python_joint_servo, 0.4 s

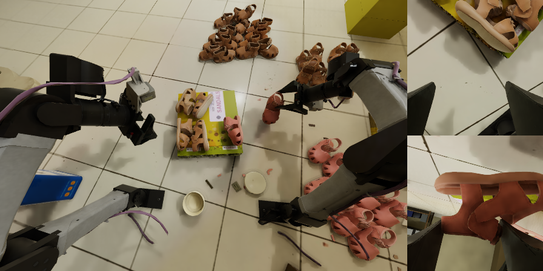R joints -11 122 108 -67 -32 81, 453 -272 137, 22 50 -84, -97 5 -23, 67. L joints -8 72 80 -69 21 30, 251 231 231, 39 -42 -82, -70 -72 4, 87. Camera 93 8 612, 34 7 -94, 9 -100 -4
right.servo_j([-0.184, 2.134, 1.883, -1.169, -0.557, 1.420])
right.gripper.move(0.067)
left.servo_j([-0.136, 1.258, 1.389, -1.212, 0.369, 0.530])
left.gripper.move(0.087)

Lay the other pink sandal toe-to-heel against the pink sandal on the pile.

right.servo_j([-0.075, 1.939, 1.808, -1.152, -0.519, 0.853])
right.gripper.move(0.060)
left.servo_j([0.115, 1.347, 1.625, -1.335, 0.091, 0.207])
